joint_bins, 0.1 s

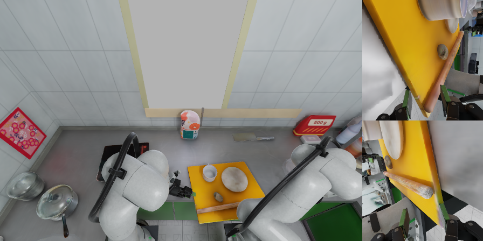R joints -44 30 -22 -126 26 91 -88, 187 -534 59, -5 86 -50, 3 -50 -87, 54. L joints -76 11 45 -163 -107 118 78, 225 -14 56, -12 -84 -53, -6 -53 85, 52. Camera -128 63 1135, 68 -2 -73, -2 -100 0

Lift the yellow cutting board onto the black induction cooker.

128 129 128 128 128 128 127 159 128 128 127 126 126 127 130 152
